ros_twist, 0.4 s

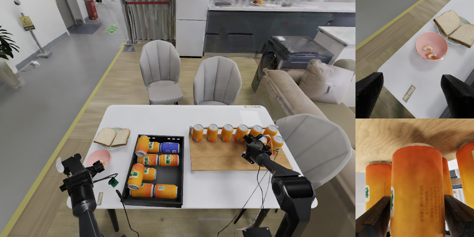R 491 -383 137, 66 -54 -52, 68 73 9, 65. L 241 464 229, 50 43 -75, 65 -76 -1, 83. Camera -82 75 895, 70 0 -71, 1 -100 1

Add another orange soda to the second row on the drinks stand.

right_twist: {linear: {x: 0.002, y: -0.002, z: -0.017}, angular: {x: 0.01, y: 0.02, z: 0.00}}
right_gripper: {position: 0.024}
left_twist: {linear: {x: 0.000, y: 0.000, z: 0.000}, angular: {x: 0.00, y: 0.00, z: 0.00}}
left_gripper: {position: 0.083}
